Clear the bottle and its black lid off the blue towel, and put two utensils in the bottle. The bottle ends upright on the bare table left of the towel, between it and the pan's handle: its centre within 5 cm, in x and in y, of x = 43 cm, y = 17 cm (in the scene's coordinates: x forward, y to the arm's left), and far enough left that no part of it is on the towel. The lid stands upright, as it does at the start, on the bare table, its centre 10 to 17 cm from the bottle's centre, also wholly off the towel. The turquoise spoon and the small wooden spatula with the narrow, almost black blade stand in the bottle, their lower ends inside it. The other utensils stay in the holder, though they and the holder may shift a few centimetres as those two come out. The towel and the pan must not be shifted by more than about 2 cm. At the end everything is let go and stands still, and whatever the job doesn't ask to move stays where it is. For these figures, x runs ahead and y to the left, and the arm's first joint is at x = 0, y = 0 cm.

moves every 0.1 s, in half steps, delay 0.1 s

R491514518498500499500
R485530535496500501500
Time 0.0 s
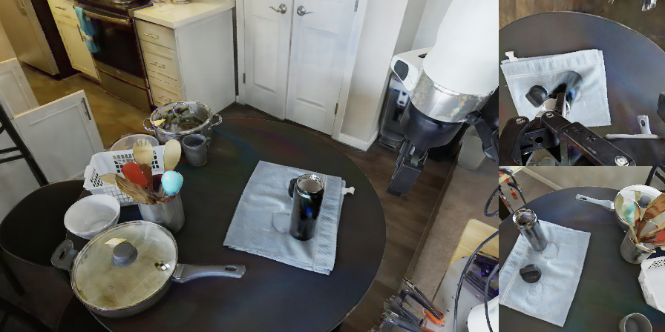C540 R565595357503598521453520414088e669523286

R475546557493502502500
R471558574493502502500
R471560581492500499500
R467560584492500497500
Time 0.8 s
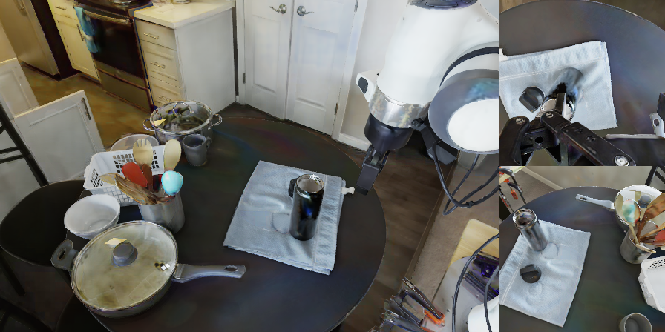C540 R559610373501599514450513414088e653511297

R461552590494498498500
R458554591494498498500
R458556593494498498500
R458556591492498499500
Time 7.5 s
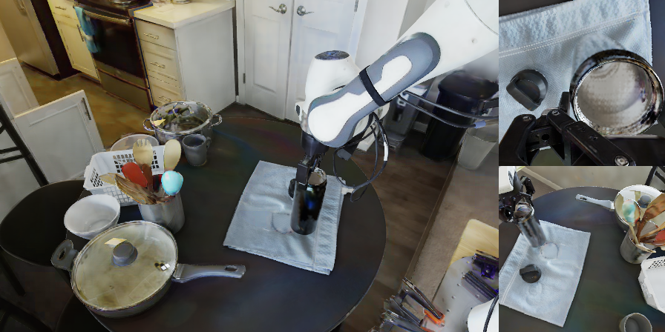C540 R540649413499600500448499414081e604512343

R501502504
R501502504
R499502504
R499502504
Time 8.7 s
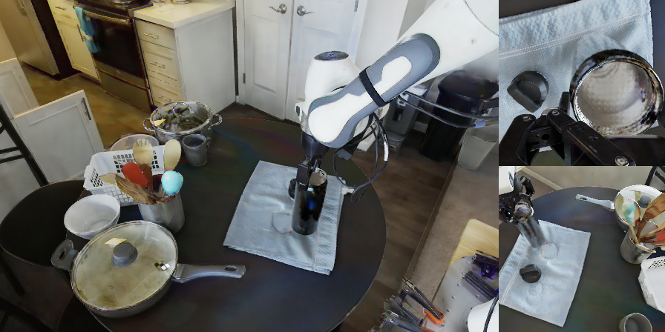C540 R540649413500600500448500414081e604512344

hold
hold
hold
hold
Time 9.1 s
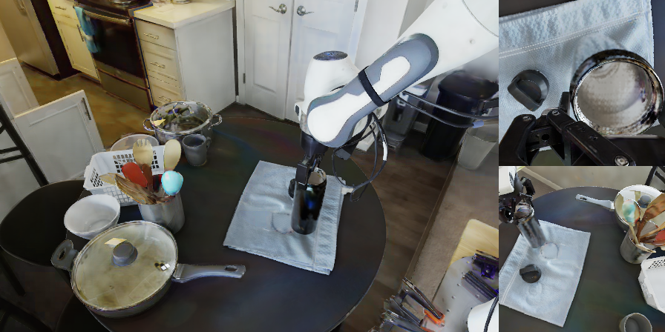C540 R540649413500600500448500414081e604512344

hold
R491498478
R480496456
R468494429500498500490
R461492409
R465490402500496500490
R469488397500494500490
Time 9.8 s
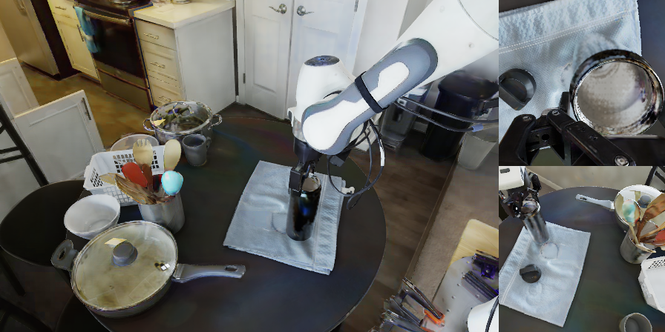C540 R535650406501600500449500414081e603512342

R473484399500492500490
R476484402501490503490
R477484400501488503490
R477486400501486503490
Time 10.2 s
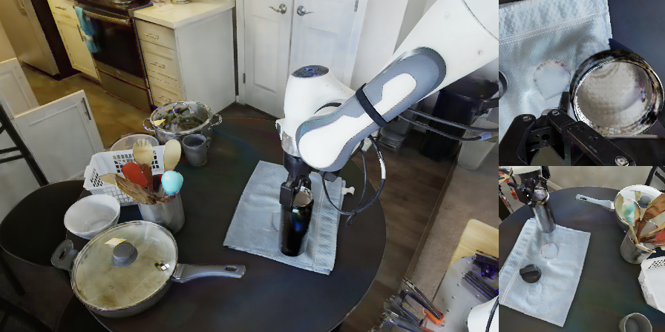C540 R528649393501600499452500412081e602511338

R478488403501484503490
R476490402501478503490
R476492402501472503490
R478494409503472503490
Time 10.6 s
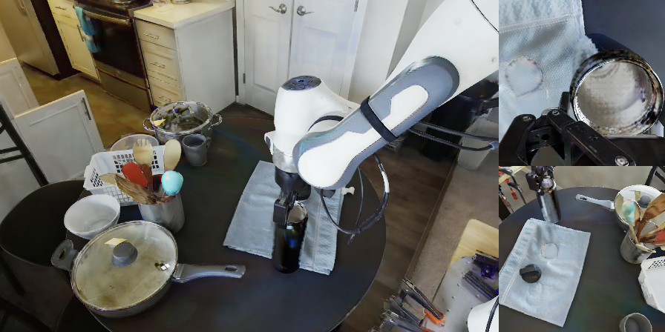C540 R521649378502600499462499407081e602510334

R477498411503468503490
R478500415503466503490
R481502425502466505490
R485512441501472504490
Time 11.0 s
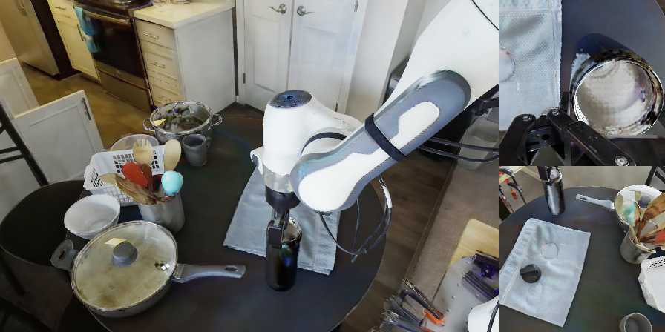C540 R517649367502600499474500404081e601510332

R492522459501478504490
R496528471501482504490
R497532480501484504490
R498528482501488504490
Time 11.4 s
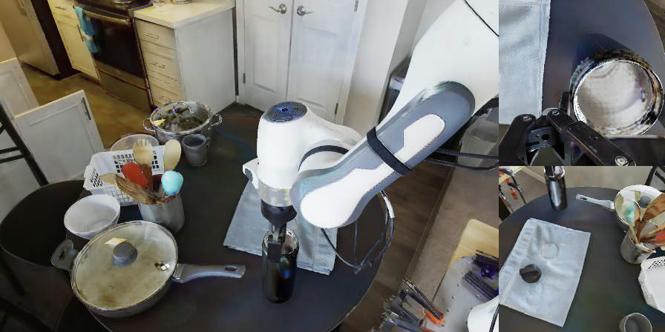C540 R515651361503600499482500402081e600511331

R497524486500490506490
R498522489500492506490
R499522491500492506490
R501522492501492504490
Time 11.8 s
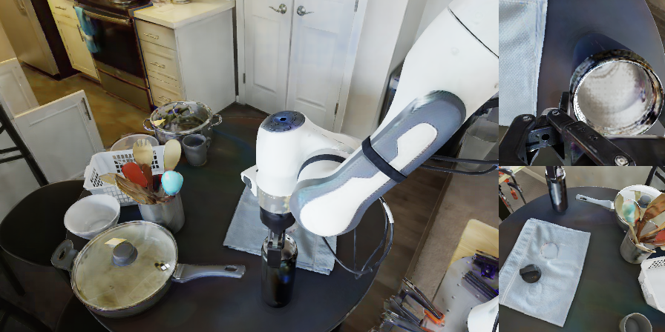C540 R515655360503600499485500401081e597512332

R501522492501494504490
R501516492502494505490
R499510491502494505490
R501506492502496505490
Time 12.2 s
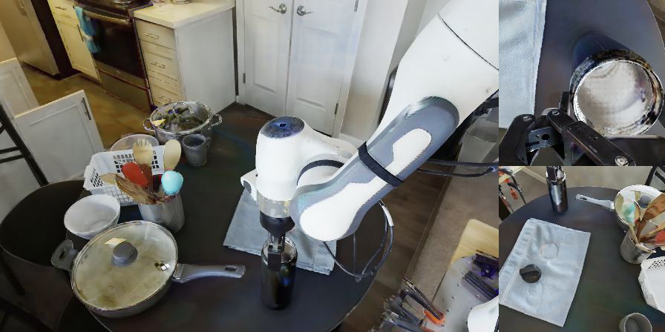C540 R515657359503600499486500401081e596513333

R501504492500496506490
R501502492500498506490
R501502492500498506490
R503502492501498504514
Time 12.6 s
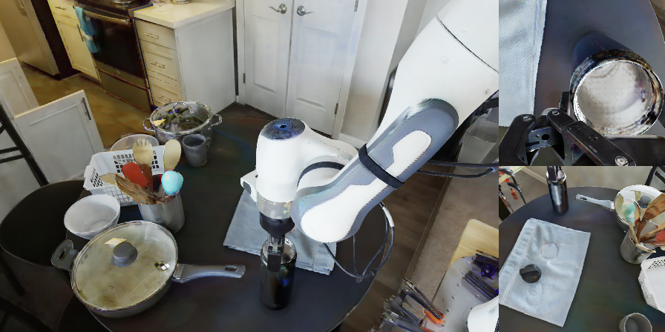C540 R514658359502600500487500401081e596513333

R503500492499498502507
R502498494499498502507
R503496497
R505498498
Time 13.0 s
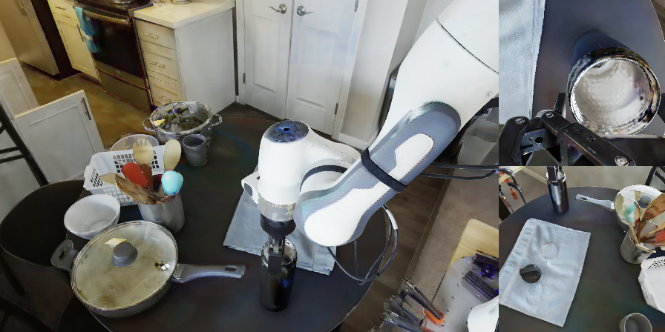C540 R514658359500600500488500401088e596513333

R506500496
R505500498
hold
hold
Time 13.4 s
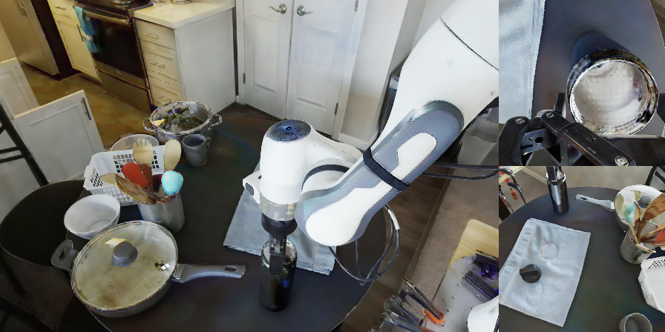C540 R515658359500600500488500401088e596512333

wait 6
R500476500
R500452500
R506430524501498498500
R518416545499496496500
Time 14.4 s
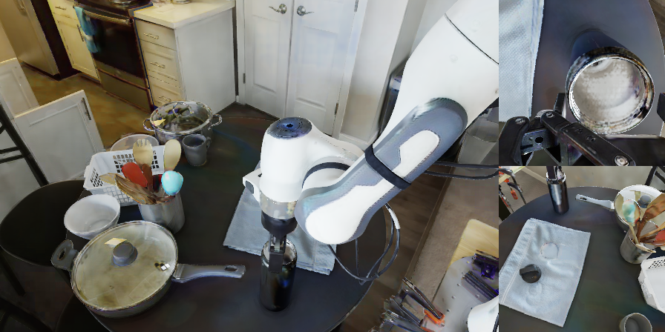C540 R514655358499600500488500401088e598512332

R525432573499494496500
R529456591499492496500
R531480601499492496500
R523498577498494493500
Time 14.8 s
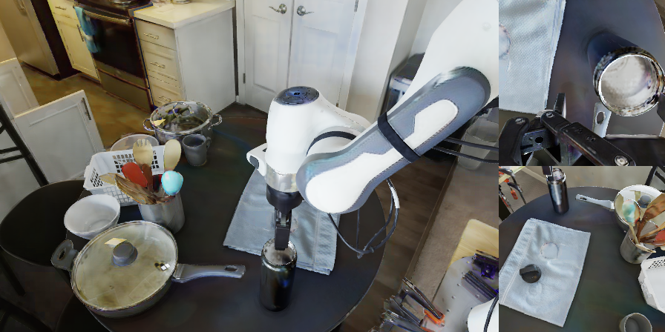C540 R518645367499600501491501400088e605509330

R519508575498494493500
R517514576498492493500
R517518589498490493500
R512518577498494493500
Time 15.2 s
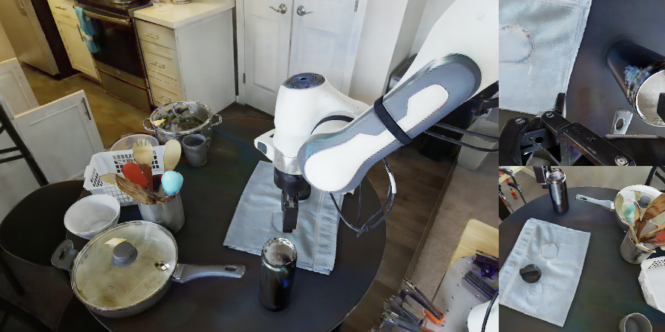C540 R522645378500600501495501400088e605509332

R513526581498494493493
R513530586498492493493
R516536595498490493495
R511530581498492493500
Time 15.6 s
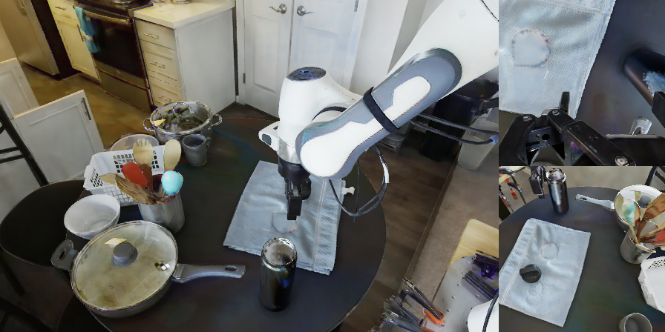C540 R525647388501600500498500400081e604510336

R512536583500492494494
R511538587501490492494
R514544597501490492495
R510538583500492494500
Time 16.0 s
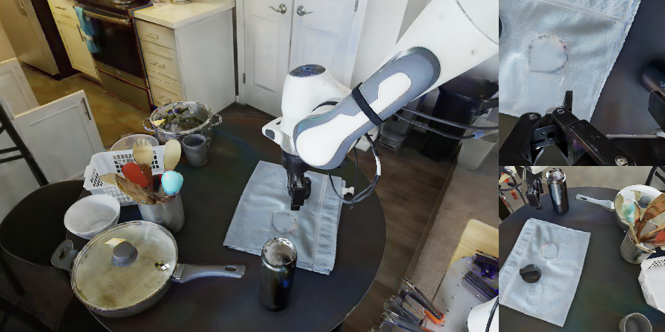C540 R528650398502600500502500400075e601513341

R513542588500492494494
R514544590500490494494
R517546600503488492500
R512540583503492492500
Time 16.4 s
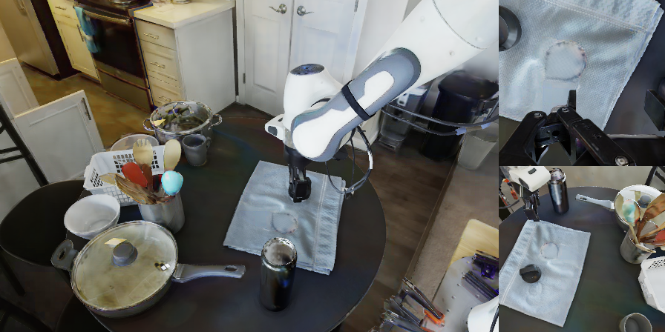C540 R531655410503600500506499400069e598516348

R513544588503492492495
R513546592502490494495
R518550602502488494500
R515542586502492494500
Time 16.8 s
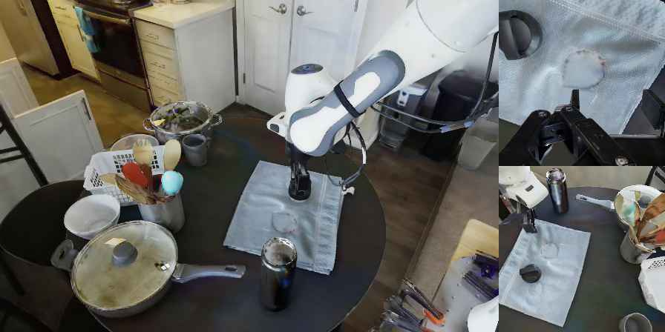C540 R534659418504600500509500400063e596519353

R517546589503492492494
R515548593503490492494
R519550600503488492495
R516544585500490494500
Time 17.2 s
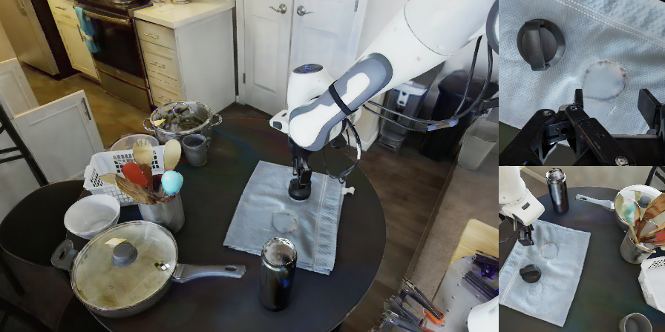C540 R537663430505600501514500401057e594524359

R519546588501492492494
R518546585501492492494
R519544583501492492495
R517542576499492491500
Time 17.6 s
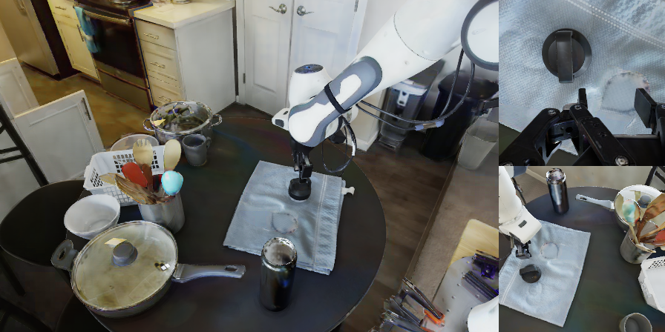C540 R539667439505600502516501401051e593529365

R516536561499492491500
R514532554499494491500
R513528547501494492500
R512526543500494494500
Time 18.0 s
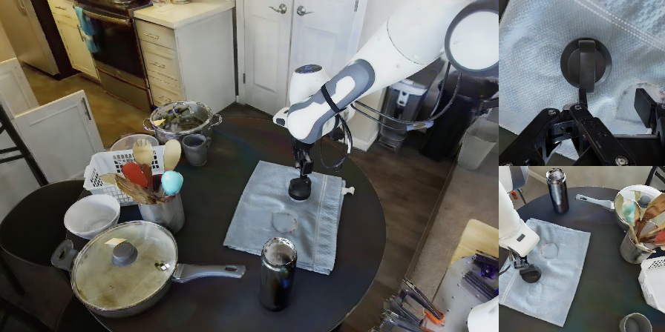C540 R541670446505600502519501402051e592533369

R513526541500496494500
R514524537498496493500
R512524536499496491500
R513524535499496491500
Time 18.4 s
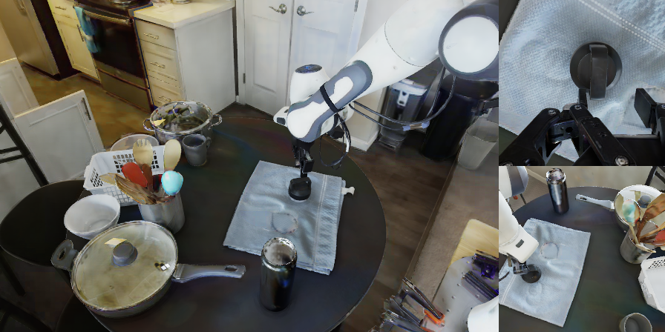C540 R542672450506600502520501402051e592535371

R512524532500496494500
R511522528500498494500
R511520523500498494500
R510518521500498494500
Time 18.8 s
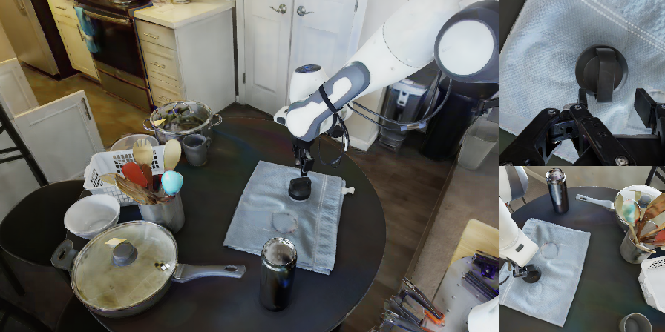C540 R542673451506600502521500402051e592536372

R508516518500498494500
R509516516500498494500
R509516516500498494500
R508516514500498494500
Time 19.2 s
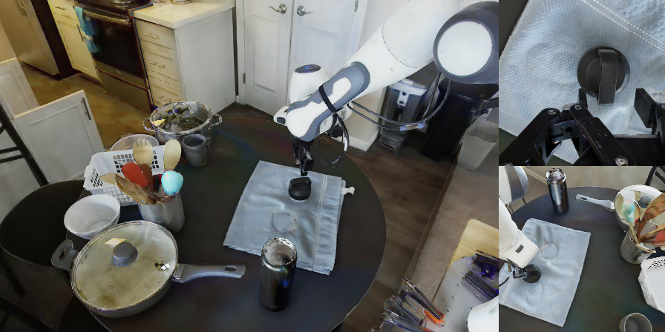C540 R542673452506600502522500402051e592537373

R505512510
R502506507
hold
hold
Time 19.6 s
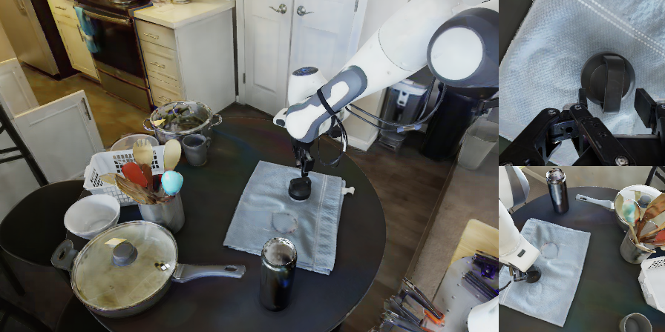C540 R543675454509600502523500403051e591539374

R501496498
R501496496
R501498496
R501498496
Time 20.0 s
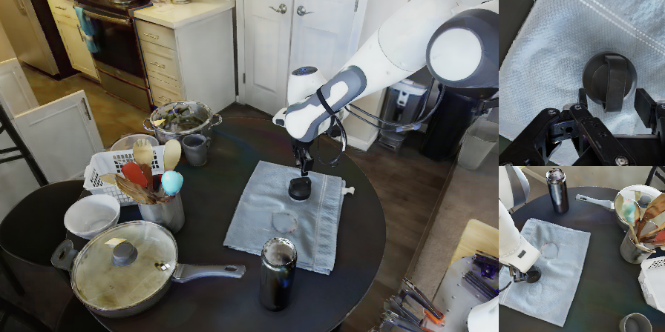C540 R543675454509600502523500403051e591539374

R501498496
R501498496
R501498496
R501498496
R501498496
R501498496
R501498496
R501498496
R501498496
R501498496
R500512487500504500500
R499524480500506500500
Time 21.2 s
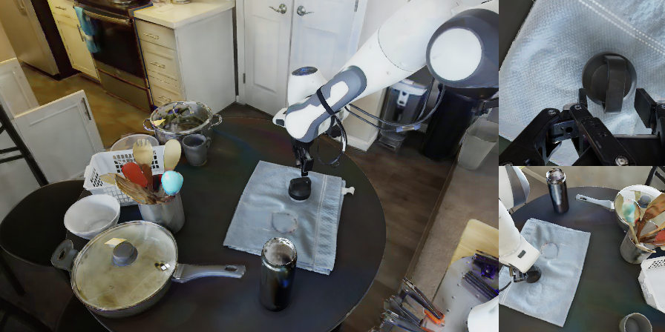C540 R543675454509600502522500402051e591539374

R497538480500506500500
R495548485
R492554497
R494558506
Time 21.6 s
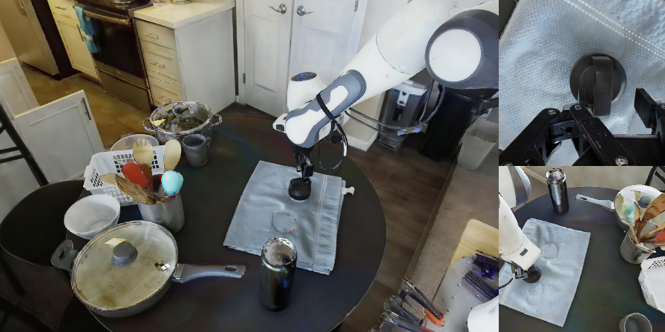C540 R544679450510599500520498402051e590540374

R493548512
R492534516
R489522517
R489514519
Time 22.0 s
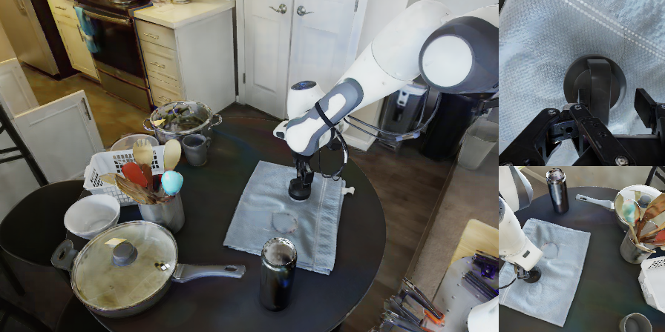C540 R544684449510599499519497402051e589542375

R489512519505502504460
R489512519505502504460
R490512516504502501460
R493512512502500501461
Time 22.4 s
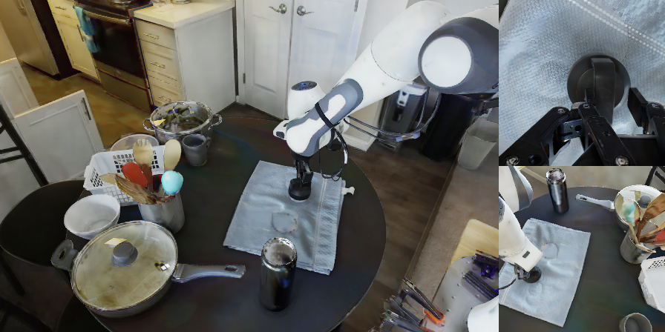C540 R543684450509600501519499402034e589543375

R495508509500500500471
R496506505500500500480
R497506501500500500480
R500506500500500500480
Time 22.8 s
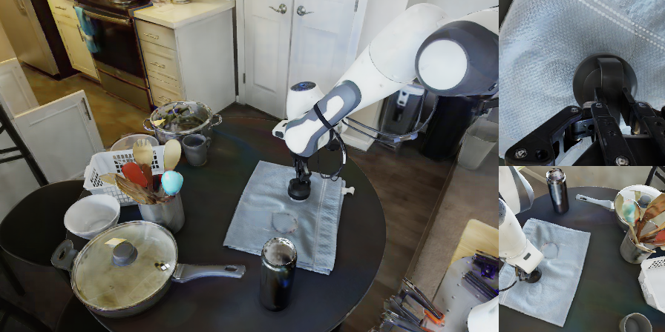C540 R543684451509600502519500402020e589544376

R501506498
R501506498
R501506498
R501506498
R501490498
R501476498
R501460498
R501446496
R504448495
R506454489
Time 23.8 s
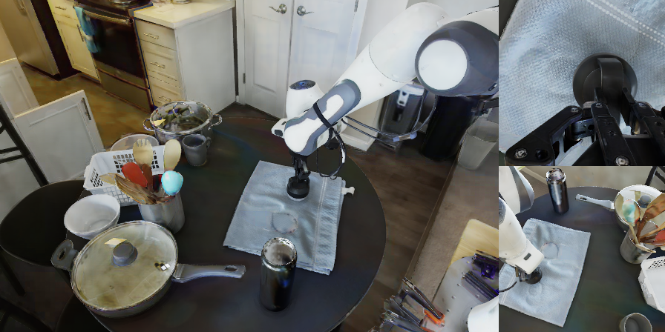C540 R542682453508600503519502402020e589543376

R509462486
R511468483
R511472483
R511472483
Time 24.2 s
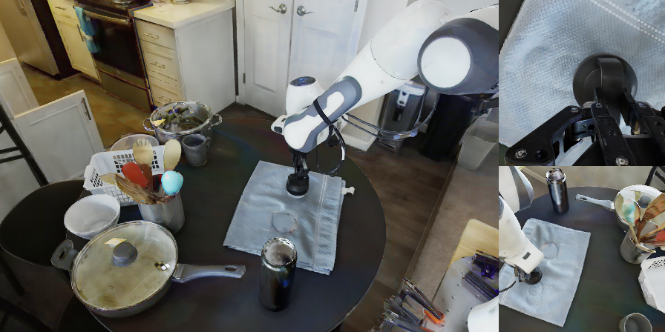C540 R541681453508600503519502402020e589542375

R510474484
R507480486
R507488488
R504498489
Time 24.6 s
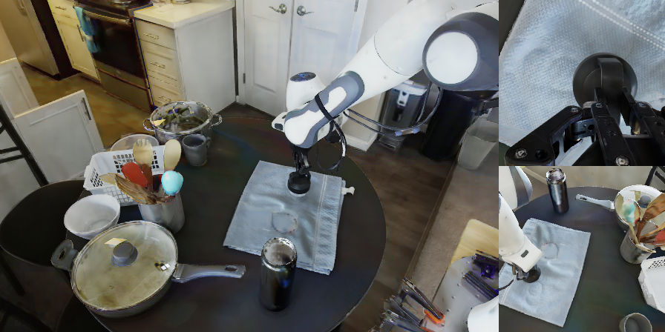C540 R542678452509600502518500402020e590540374

R502504494
R499506497
R497504503
R494502504
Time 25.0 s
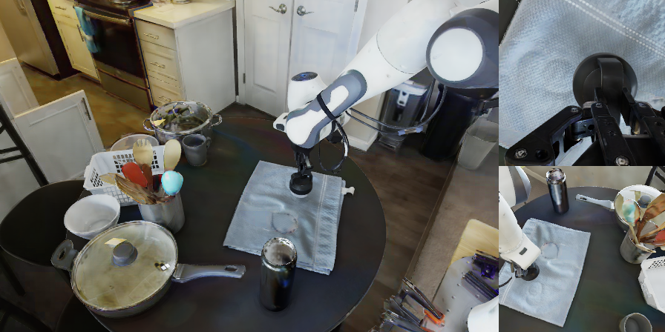C540 R543677450510600501518500402020e590539373

R494502506
R494502506
R495502507
R495502507
R495502507
R497502508
R498502506
R499504504
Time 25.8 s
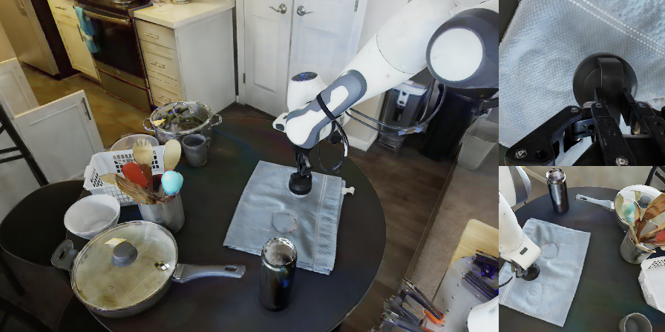C540 R543677451509600502519500402020e590539373

R499504504
R499504504
R499504504
R502502477
R503502450
R505500421
R512494396
R516484385
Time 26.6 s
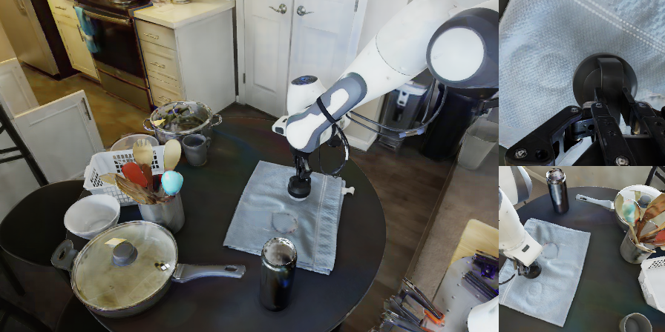C540 R542679447508600501519500402020e590538373

R520476380
R523472379
R525472377
R526474405
